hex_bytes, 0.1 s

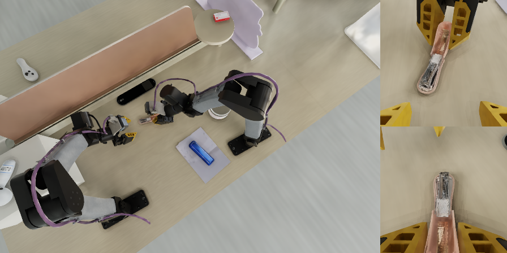R -160 771 243, -79 59 -15, -17 3 99, 23. L -253 746 189, 74 54 40, 48 -1 -88, 56. Camera 800, 1 97 25, 100 -1 0

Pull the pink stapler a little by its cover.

7F77DA80B8A1802795CCA800800800800800800678
